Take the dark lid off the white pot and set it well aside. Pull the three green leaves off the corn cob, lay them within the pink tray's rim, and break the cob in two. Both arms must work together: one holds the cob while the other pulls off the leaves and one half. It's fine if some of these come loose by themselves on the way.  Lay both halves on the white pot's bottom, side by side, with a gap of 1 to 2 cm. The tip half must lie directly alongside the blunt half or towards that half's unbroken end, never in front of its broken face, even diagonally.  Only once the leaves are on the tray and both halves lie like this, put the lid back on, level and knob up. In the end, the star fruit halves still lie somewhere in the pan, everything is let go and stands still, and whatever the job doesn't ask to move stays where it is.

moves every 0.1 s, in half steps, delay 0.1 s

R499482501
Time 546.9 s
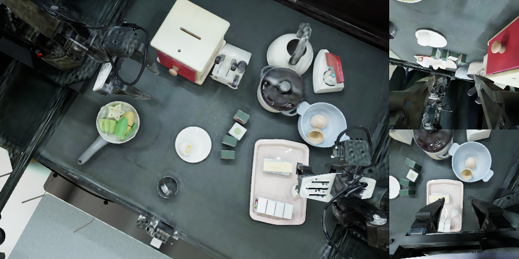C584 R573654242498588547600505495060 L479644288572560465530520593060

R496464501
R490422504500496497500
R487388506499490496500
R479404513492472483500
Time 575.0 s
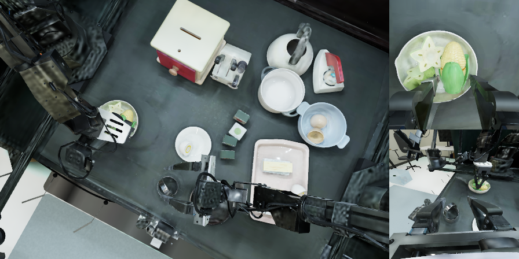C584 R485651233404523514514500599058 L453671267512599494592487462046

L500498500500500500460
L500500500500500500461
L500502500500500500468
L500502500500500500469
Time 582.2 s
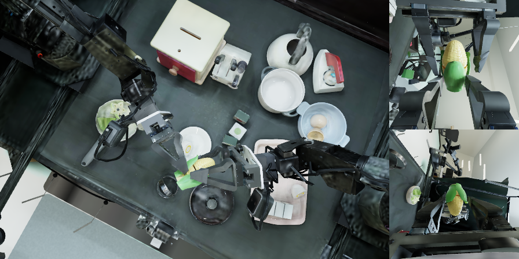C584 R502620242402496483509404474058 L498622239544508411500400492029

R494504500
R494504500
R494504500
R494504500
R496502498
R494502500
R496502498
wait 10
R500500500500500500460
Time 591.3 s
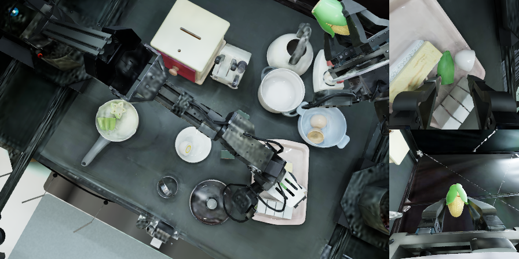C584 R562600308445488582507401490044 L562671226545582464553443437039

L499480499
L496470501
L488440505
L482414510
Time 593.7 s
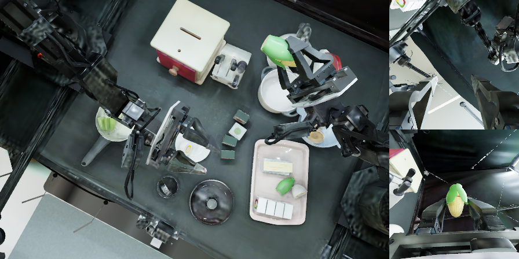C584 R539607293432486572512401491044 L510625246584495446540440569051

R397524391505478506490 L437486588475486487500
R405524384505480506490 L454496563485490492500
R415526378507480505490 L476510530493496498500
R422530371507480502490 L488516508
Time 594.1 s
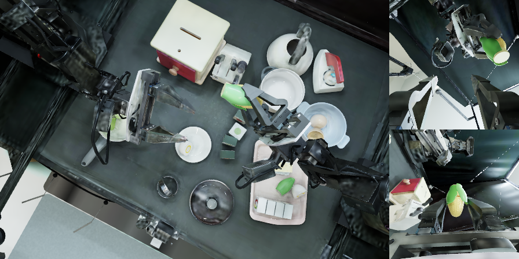C584 R521614272423483561515402491044 L500619262588478457528450582051

R444520398507486502490 L496520498
R463510428505490503490 L496522496504502504500
R481498463503496503490 L496522496504502504500
R490494485 L495522494504502504500
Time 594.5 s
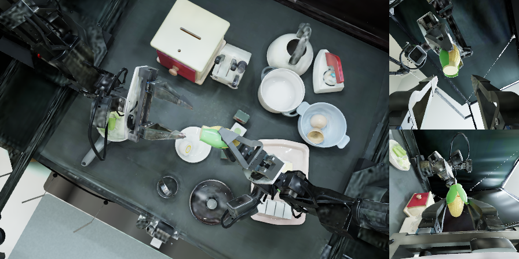C584 R514619258419482556515402489044 L500619263588478458527450582051

R492492491 L495520494504502504500
R493490493 L495520494505502503500
R492490491 L496522496505502503500
R492490491 L497522494505502503500
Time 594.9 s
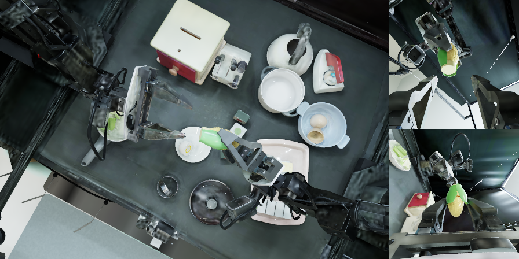C584 R514619258420482557515402489044 L500619263588478458527451583051

R492490491 L497522494505504503500
R492488491 L497522494505504503500
R492488491 L497522497505502503500
R493492493 L497524497504502504500
R495492494 L500522497
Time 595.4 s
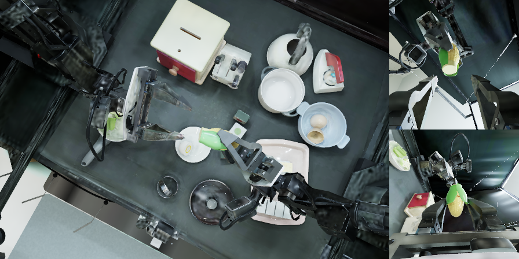C584 R514619258420481556515402489044 L499619262587478457528450582051

R495492494 L500522500
R495492494 L499522499
R495492494 L499524499504500504500
R495492494 L499522499504500504500
R495492494 L499522499
R496494496 L499522496505502503500
R496494496 L499522496505502503500
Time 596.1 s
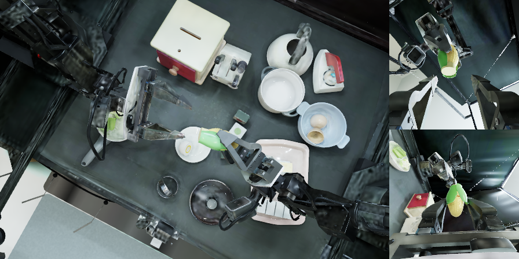C584 R513618258419481556516402489044 L499619262588478457528450582051

R496494496 L499522496505502503500
R496496496 L499522496504502504500
R496496496 L499522496504502504500
R496496496 L499522496504502504500
R496496496 L499522496504502504500
R496496496 L499522496504502504500
R497496497 L499522496504502504500
L499522496505502503500
L499522496
L499520499
L499522499
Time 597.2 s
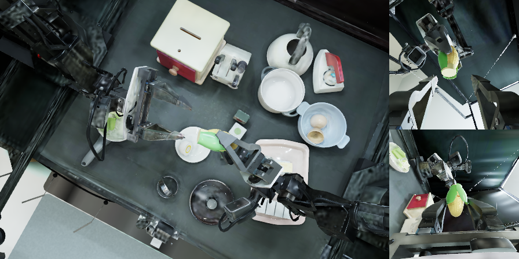C584 R513618257419481556516402489044 L499619262587478457528450582051

L500522497
L500522497
L507520493505500503500
L516518488508500503500
L544512477513498502500
L566506468516496499500
L564508470514496501500
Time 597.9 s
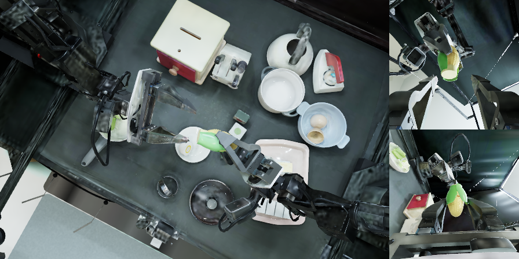C584 R513618257419481556516402489044 L503617260588479457527448581051

L554514473510498502500
L548516479508498503500
L546516483505498503500
L538516488
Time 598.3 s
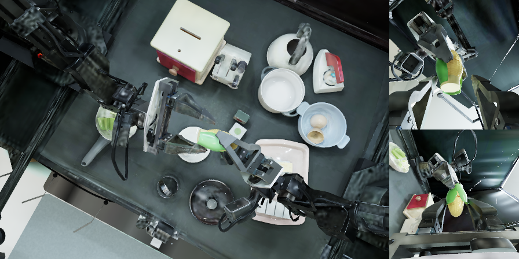C584 R513618257419480556516402489044 L511616254588480456527444579051

L531518496
L523520501
L520522504
L515524505504498504500
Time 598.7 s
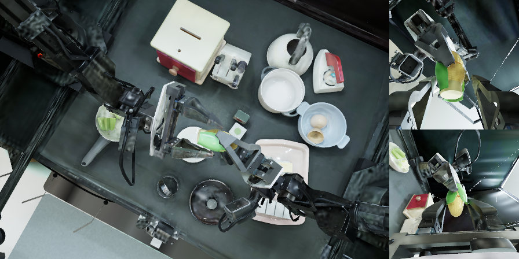C584 R513618257419480556516402489044 L513615253587480456527444579051

L515522505
L515522505
L514522506
L514522506
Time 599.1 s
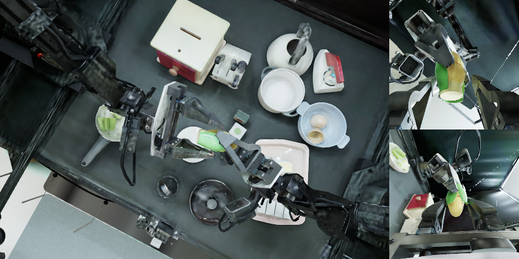C584 R513618257419481556516402489044 L514615253587480456527444578051

L514522506
L514522506
L514522506
L514522506
L514522506
L514520506
L512522505
L512522505
L514522506
L518536508505494506500
L524550508508494509500
L518542508505494506500
L512530505504496504500
L507518502
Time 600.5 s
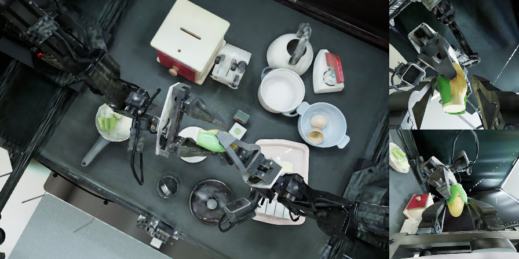C584 R513618257419480555516402489044 L516619254589483458526443578051

L506514500
L506516500
L506514500
L506514500
L504514499
L503514497
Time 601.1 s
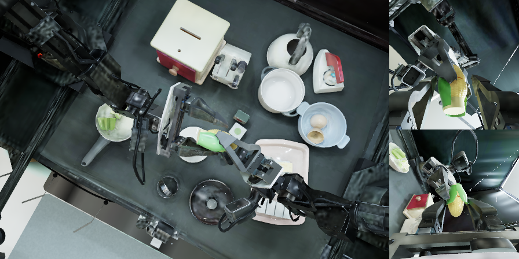C584 R513618257419480556516402489044 L517620255589484458526443578051

L500508497
L499504499
L499504499
L499504499
L499504499
L499504499
L499504499
L500504500
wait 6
L495488497499502499500
L488474492496504496500
L489474494496504496500
L490476495496502496500
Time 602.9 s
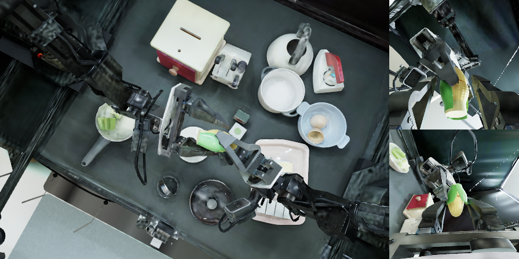C584 R513618257419480555516402489044 L517620254589484458526443578051

L490482495
L490482495
L492484494
L492484494
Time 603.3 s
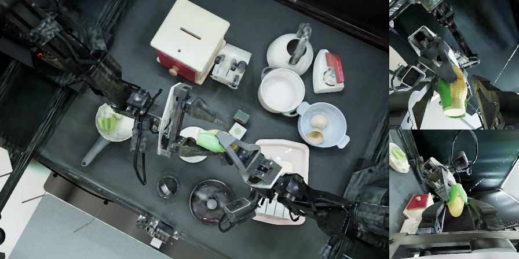C584 R513618257419480555516402489044 L517620255589483458526443578051

L492484494
L490482495
L492484494
L492484494
L490486495
L492484494
L492484494
L490482495
L492482494
L492484494
L490486495
L492482494
L492484494
L492484494499504496460
L490482495497502497460
R501506499 L493484498497502497460
